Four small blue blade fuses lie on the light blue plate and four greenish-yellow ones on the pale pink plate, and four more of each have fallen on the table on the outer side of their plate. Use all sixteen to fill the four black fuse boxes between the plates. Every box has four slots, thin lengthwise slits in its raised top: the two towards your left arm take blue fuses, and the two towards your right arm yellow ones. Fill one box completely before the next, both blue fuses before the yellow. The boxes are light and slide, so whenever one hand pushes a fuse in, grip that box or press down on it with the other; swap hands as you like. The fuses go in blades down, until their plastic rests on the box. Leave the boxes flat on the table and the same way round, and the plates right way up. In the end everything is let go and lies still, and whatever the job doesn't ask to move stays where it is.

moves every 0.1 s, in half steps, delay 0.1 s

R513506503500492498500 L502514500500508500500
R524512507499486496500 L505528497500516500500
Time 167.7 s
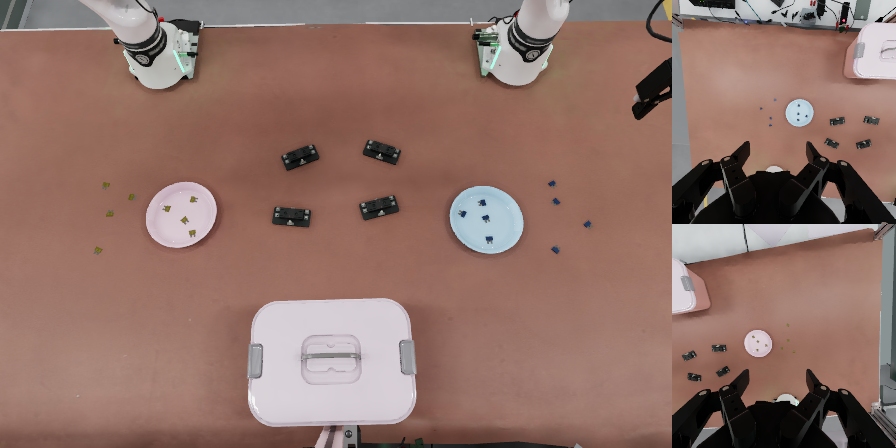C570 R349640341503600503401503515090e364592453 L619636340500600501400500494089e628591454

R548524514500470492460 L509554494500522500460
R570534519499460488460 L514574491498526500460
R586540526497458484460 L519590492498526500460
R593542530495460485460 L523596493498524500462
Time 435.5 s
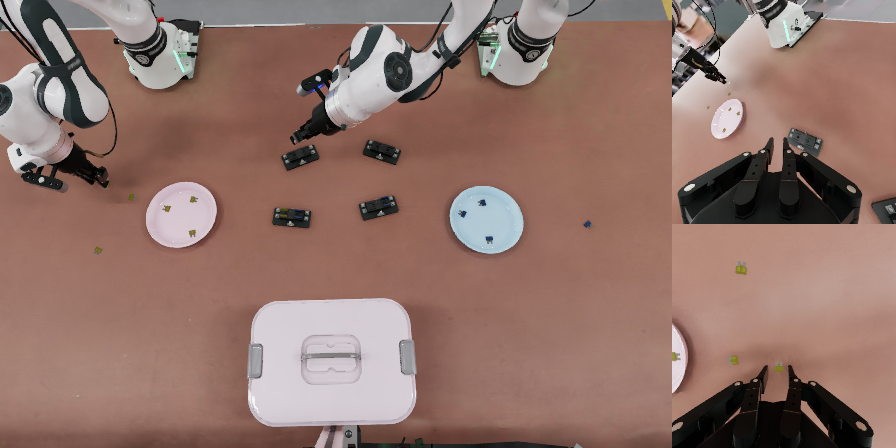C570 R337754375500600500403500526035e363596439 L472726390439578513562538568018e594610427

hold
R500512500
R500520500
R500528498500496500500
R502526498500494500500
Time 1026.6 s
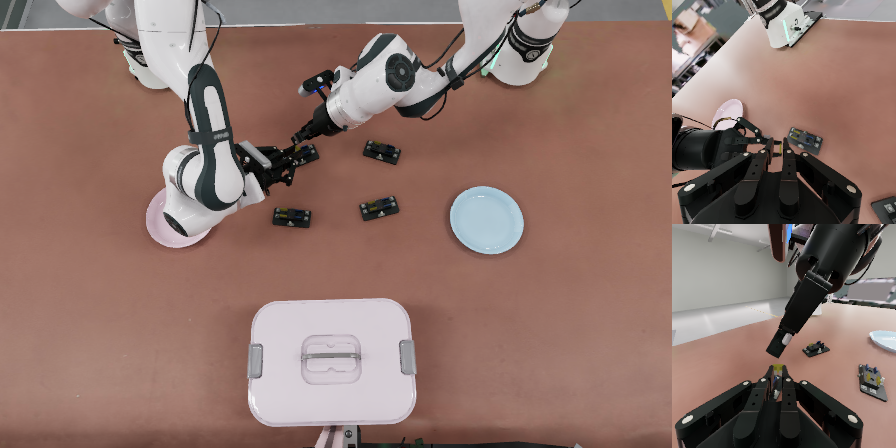C570 R473735386562536570574503433017e417627424 L472727389439578513562538568018e601614417

R497490505
R497490505
R497490505
R497490505
R495494505
R495496507
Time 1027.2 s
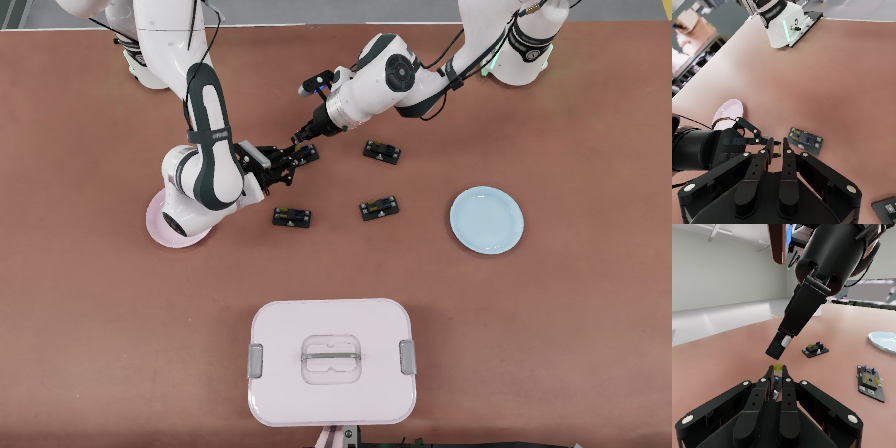C570 R473734385563536569574502432017e417627424 L472726389439578513562538568018e601614417

R494500510
R494502510
R494504510
R494504510
R494504510
R494504510
R494504510
R494504510
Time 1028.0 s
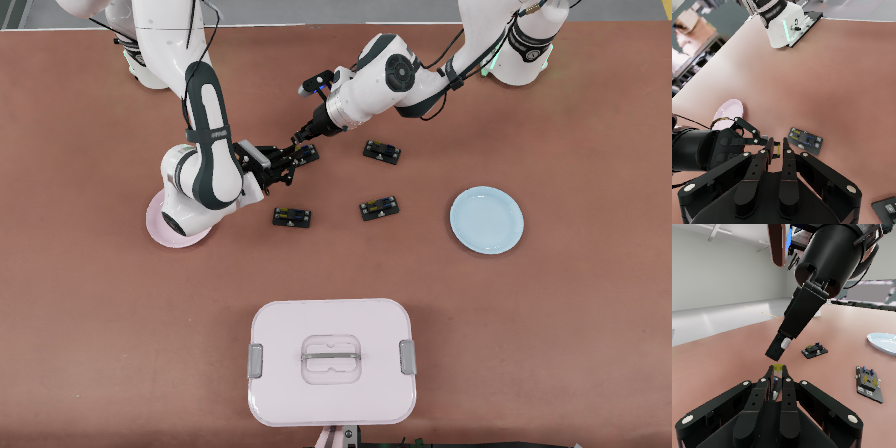C570 R473733385563536569574502432017e417626424 L472726389439578513562538568018e601614417

R495502507
R497500505
hold
hold
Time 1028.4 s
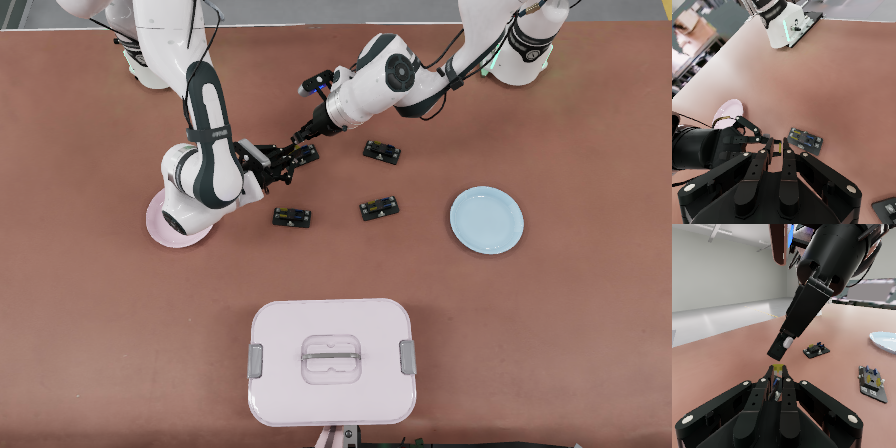C570 R473733386562536570574503432017e417626425 L472726389439578513562538568018e601614417

hold
hold
hold
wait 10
L500506500
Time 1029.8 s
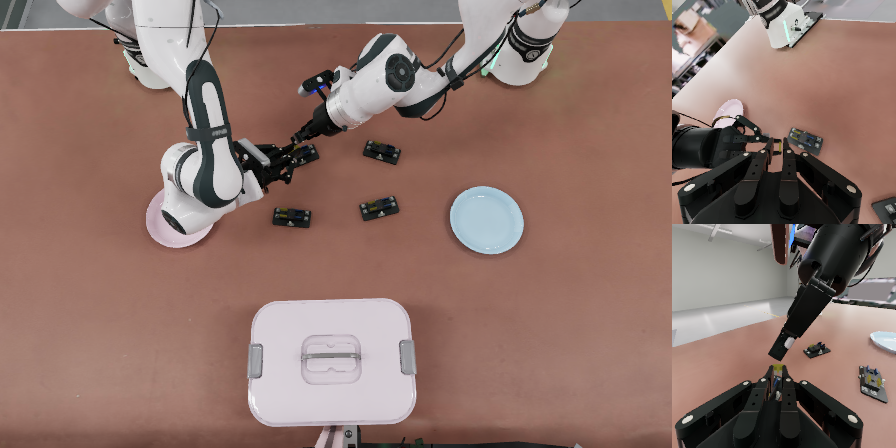C570 R472733386562536570574503433017e417626425 L472726389439578512562538568018e601614417

L500512498
L499516496
L497522495
L494526493
L494528493
L491528496
L489526498
L489522498
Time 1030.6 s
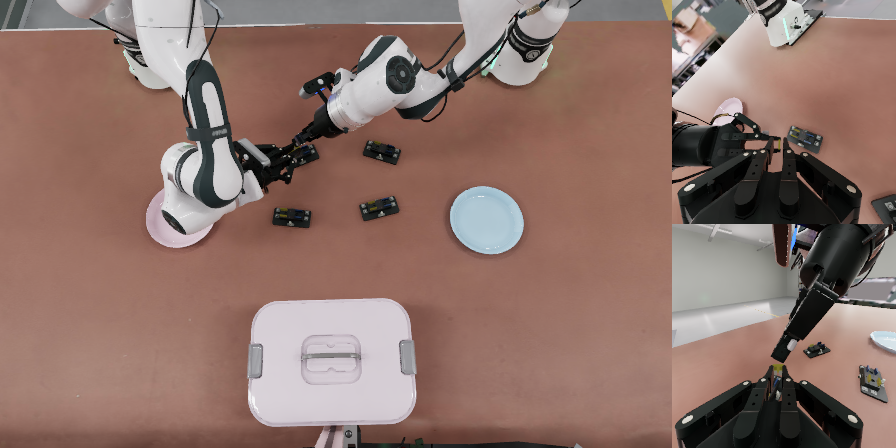C570 R472733386562536570574503433017e417626425 L473728388439578513563538568018e601614416

L487520497
L487518497
L487518497
L487518497
L487518497
L487516497
L487510497
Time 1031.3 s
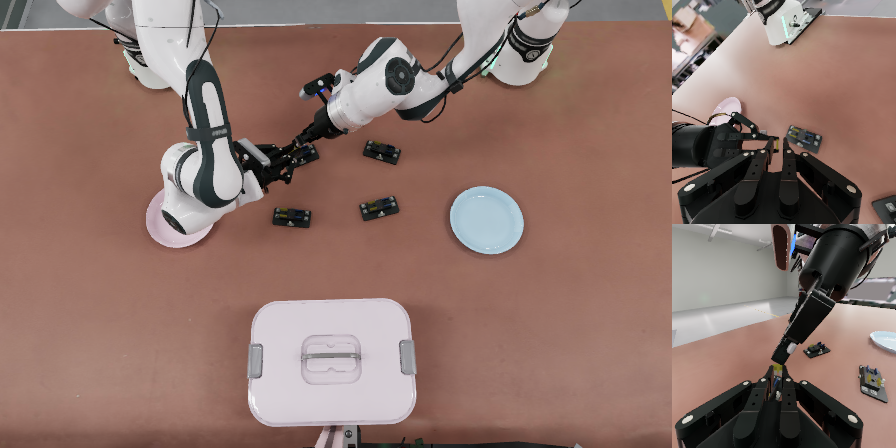C570 R472733386562536570574503433017e417626425 L473730389439578512563538568018e601615416

L488504494
L493500495
L499496496
L502496498
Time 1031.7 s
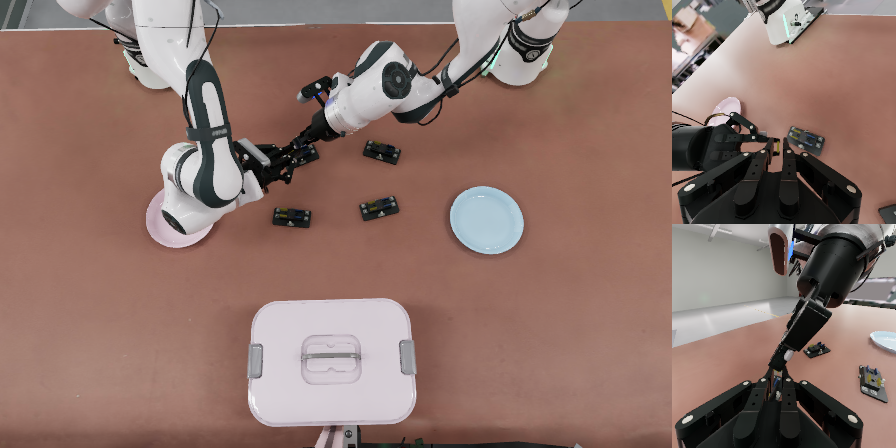C570 R472733386562536570574503433017e417626425 L471731388439578513562538568018e600616415

L502496500
L504496499
L504496499
L504496499
L504496499
L504496499
L504496499
L504496499
L504496499500500498482
L504496499500500498482
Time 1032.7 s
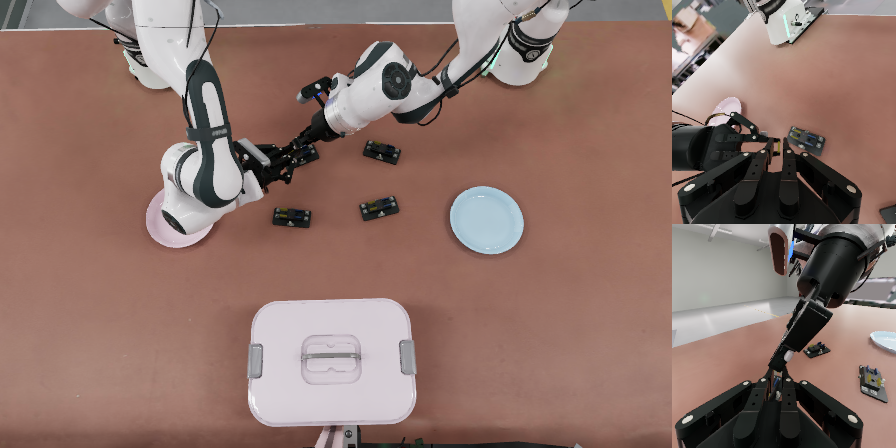C570 R472733386562536570574503433017e417626425 L471731388439578513562538568018e599617414

L504496499500500498482
L502496500
L502496500
L502496500
L502496500
L502496500
L502496502
L502494502
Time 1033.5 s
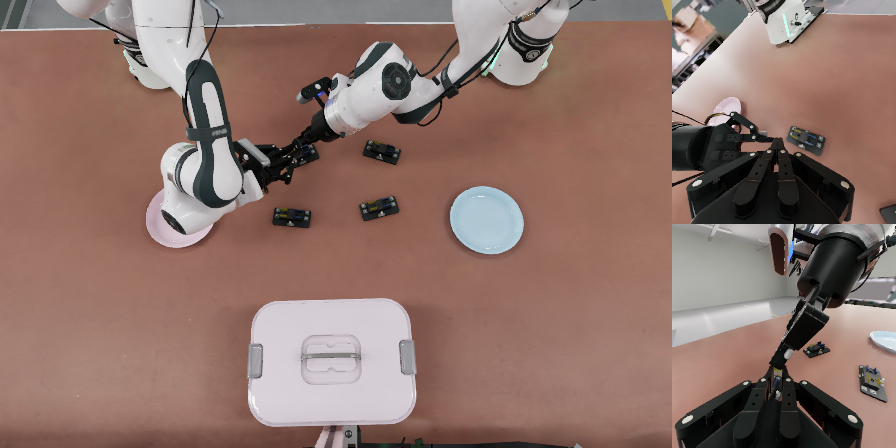C570 R472733386562536569574503433017e417626425 L471731388439578513562538568003e599617415

L502494502
L502494502
L502494502
L502494502
L502496502
L502496502
L502496502
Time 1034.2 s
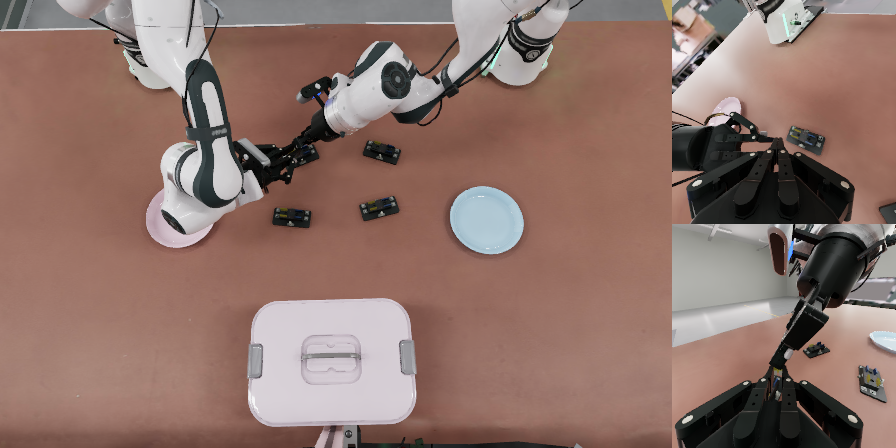C570 R472733386562536569574503433017e417626425 L471730388439578512563538568003e599616415

hold
hold
R500502500500500500514
R500502500500500500513
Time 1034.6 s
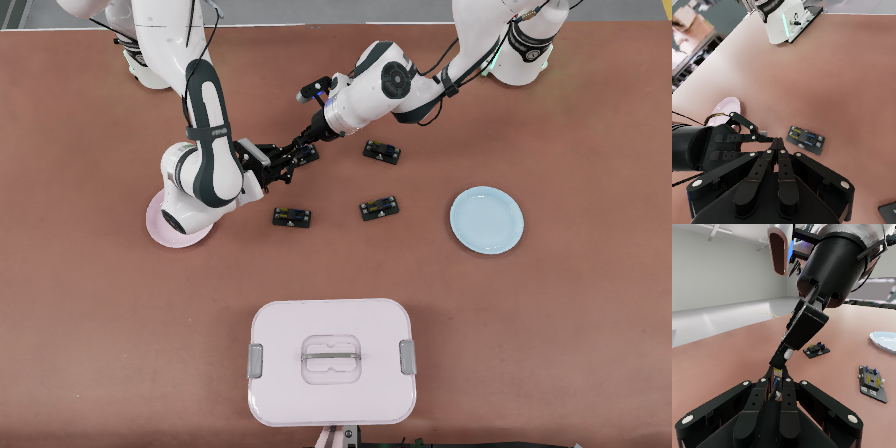C570 R473733386562536569574503433017e417626425 L471730388439578513563538568003e599616415

R500502500500500500513
R500502498500500500505
R497500495 L503504503
R496500493 L503508505
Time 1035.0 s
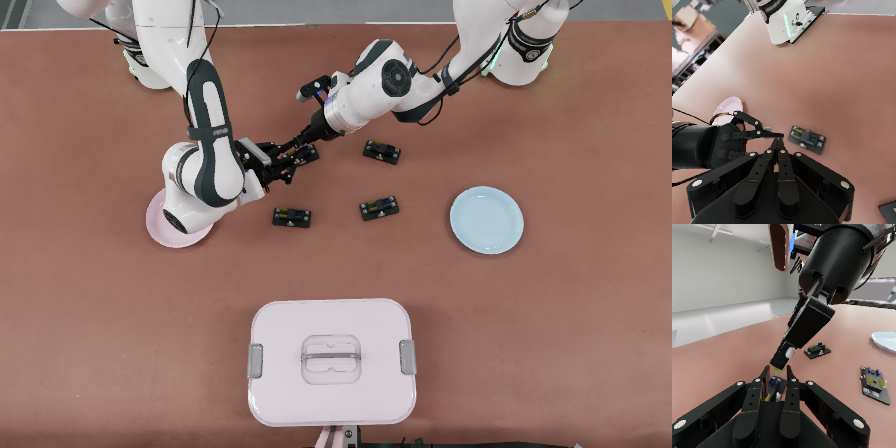C570 R473733387562536570574503433029e417626425 L471729387439578512562538568003e599616416

R496500493 L503510505
R496500493 L503510505
R496500493 L503510505
R496500493 L503510505
R496500493 L503510505
R491506486 L504506507
R485510481 L504502507
R484510475499506506500 L515500505505498497497
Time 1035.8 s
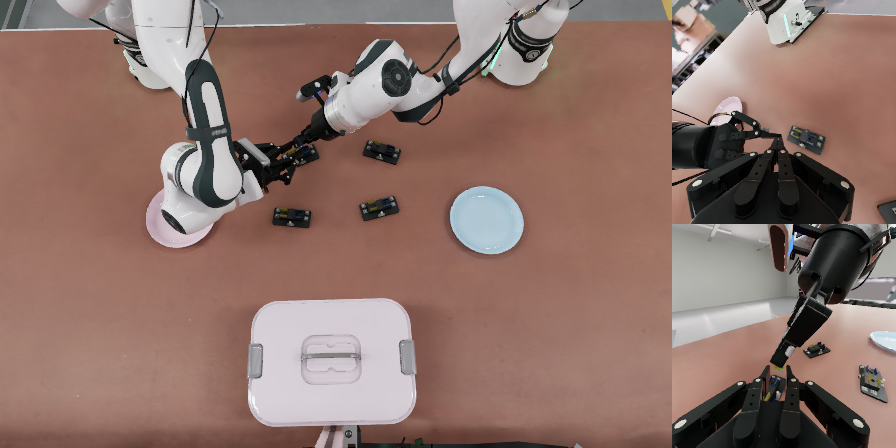C570 R472733386563536569573503432029e417626425 L472729388439579512562538568003e600615416

R483508471501510512500 L526500505507496496497
R508514480503520522500 L548500506513490493497
R533520491503528530500 L567500507516486490497
R561524509503532532500 L587502515518484488497
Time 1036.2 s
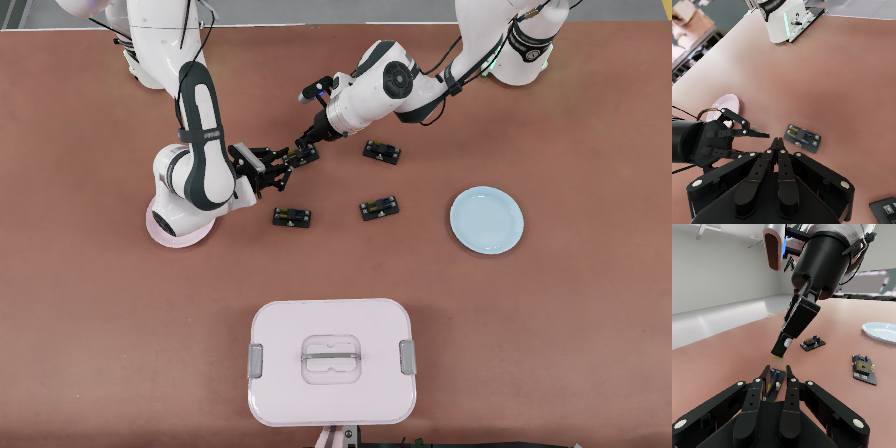C570 R470735381564541565567511427029e417625426 L475731388441580514561533572003e602614416

R581520525505536530500 L599502521518484488497
R572512529503532522500 L587500522514486489497
R570512529504532520471 L590502525514486491497
R567512526504536518471 L590504527514486491497
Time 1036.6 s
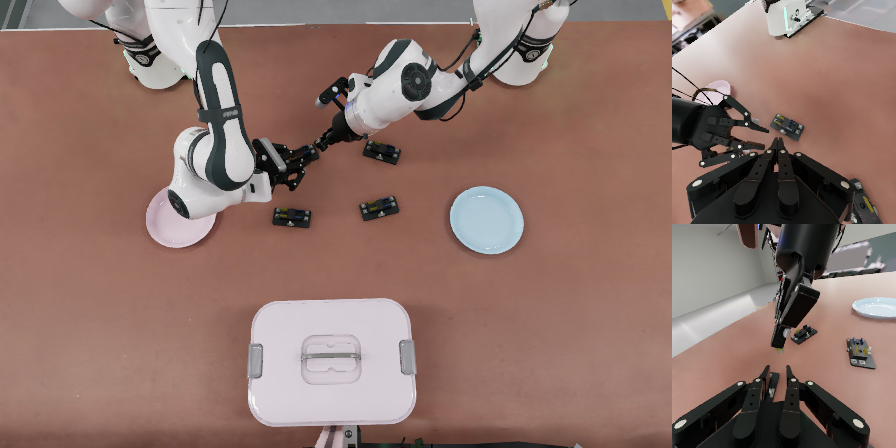C570 R481739385565550557554521419028e420622433 L488733390445582516558523578003e607610418

R562510519503534516472 L584504526512486491497
R564512522503536516489 L590510525512486491497
R569514525505538515500 L592512525514486489497
R565512524505536513500 L583510524512486491497
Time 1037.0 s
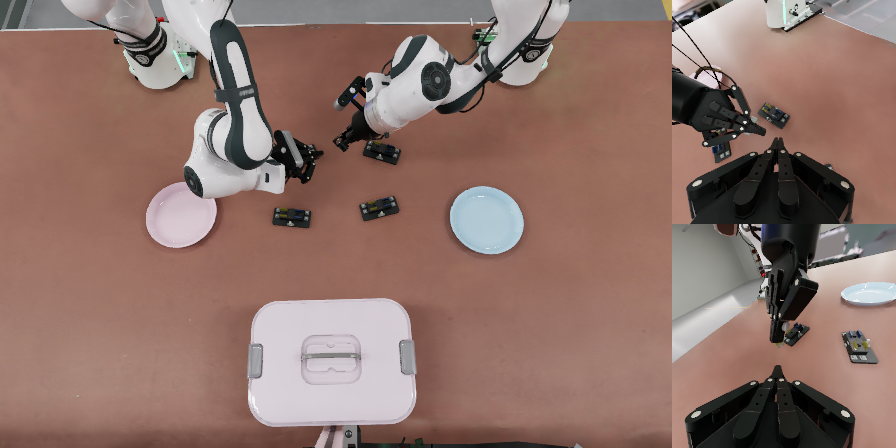C570 R490742387569556547538527412000e422620441 L500736393448584518553515583003e612607421

R568516528507536513500 L583516524512486491497
R572518527507538513500 L584520526512484491497
R564516522507536511500 L573518525510488492497
R569520525507538511500 L569524524510486490497
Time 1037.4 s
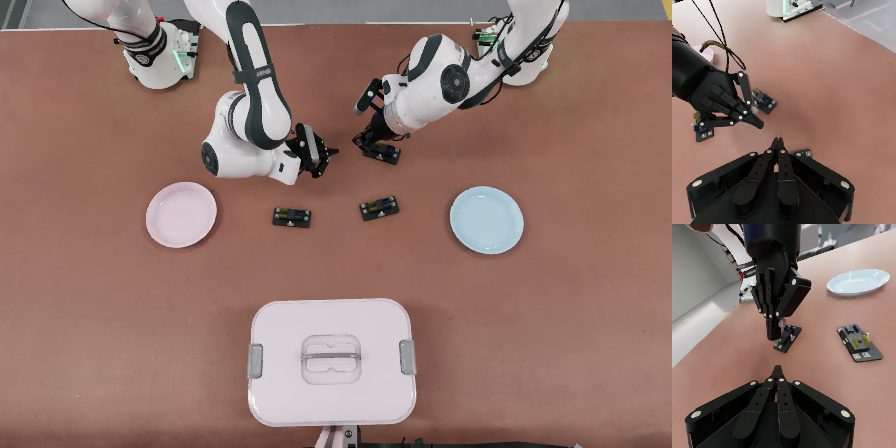C570 R498745390571559538522532408000e424620447 L511740395451585520548507587003e615605423

R569522525507540511500 L558526520510486490497
R560520521506536509500 L543522517510486492497
R554520521508534506500 L531522511510486492497
R546520514507534505500 L520520506508486492497
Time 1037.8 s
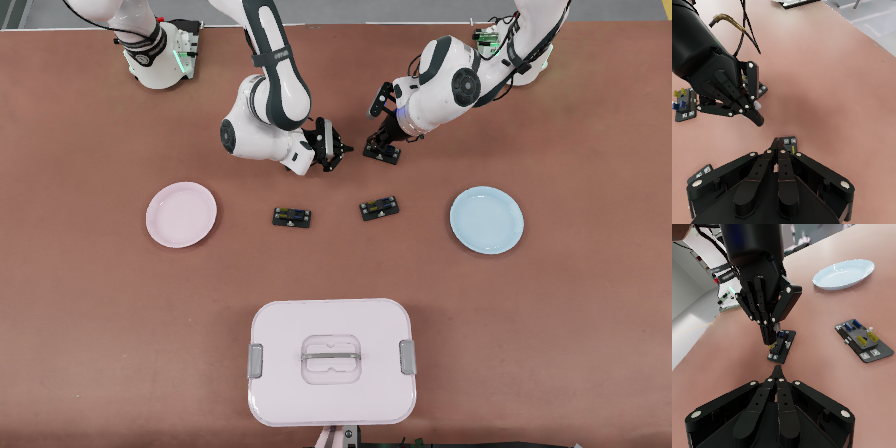C570 R508748394573563527504536407000e427620453 L520745398455586522543499590003e617604423

R539522508507532505500 L511518504508488492497
R530522506505526503500 L503514505507492494497
R526522505505526503500 L497510507505494495497
R525522501505526503500 L493506504503496497497
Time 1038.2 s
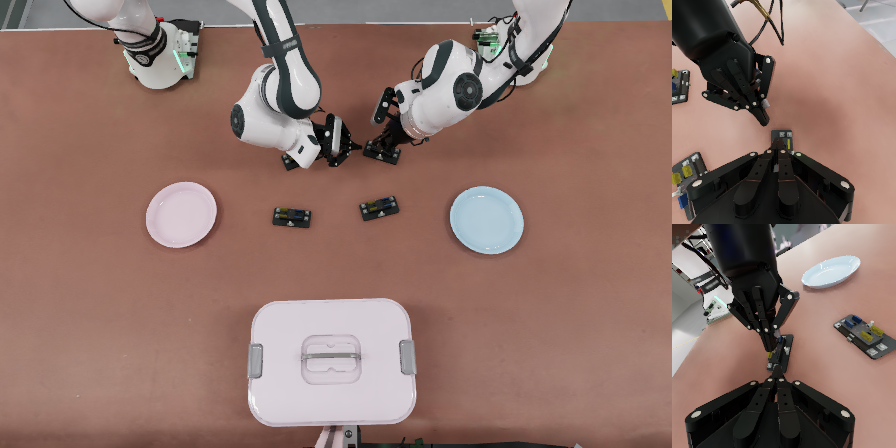C570 R513750396575563518489539409000e428620457 L523748398457587523537493593003e616604423

R523526501505526503500 L490506502
R523526503505526503500 L490504500502498498497
R519526502503520503500 L489504498
R516528500503520503500 L487502497
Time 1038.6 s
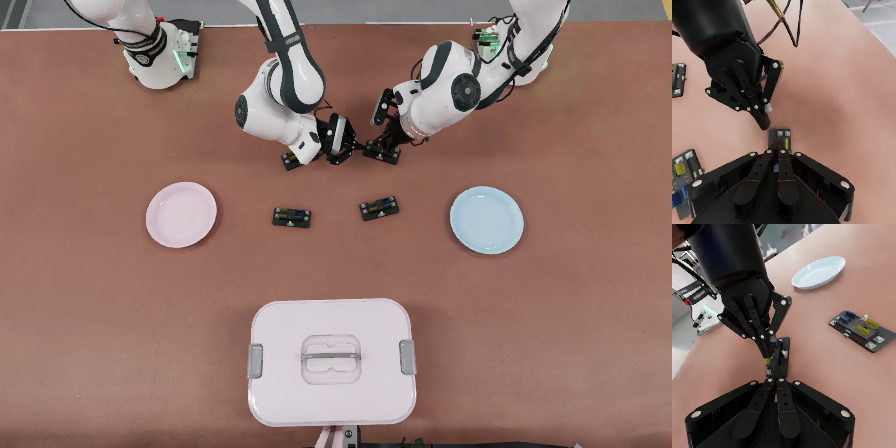C570 R515750396576564512479542412000e428620459 L524750399458588524535491593003e615604423

R518528498503520503500 L487498497
R516526497502516502500 L487496495
R514522499500512502500 L487496495
R514520497498508502500 L487496495
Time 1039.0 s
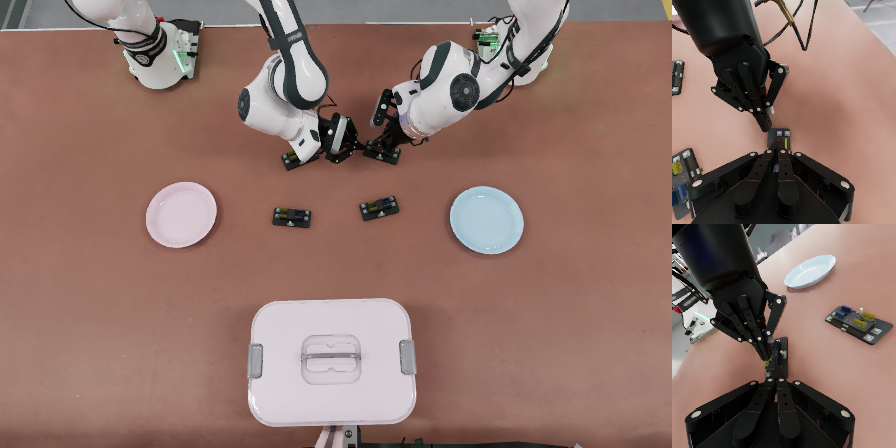C570 R516752396576564507472543414000e429621461 L524750399459588524534491594003e614605423

R511518495 L487496495
R512518497 L487496497
R514516497 L491498498
R514516497 L494500501
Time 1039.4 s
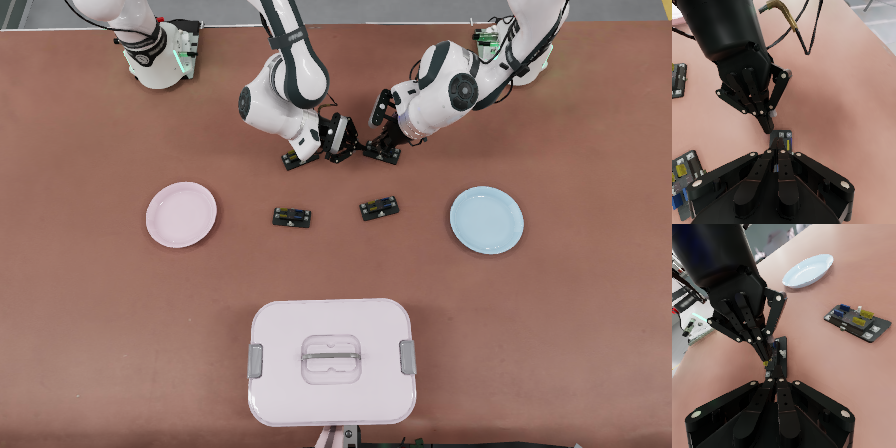C570 R516752396576565506470543415000e429621461 L522749399459588523535492593003e614605423

R514516497 L498502500
R514516497
R514516497
R512516497
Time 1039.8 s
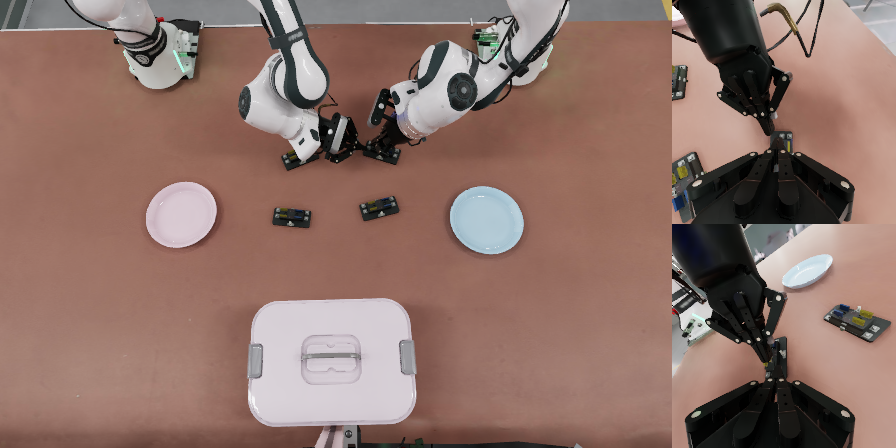C570 R517752396576564505469543415000e429621462 L522749399459588523535492593003e614605423

R509514496
R507510494
R504504491
R502500491
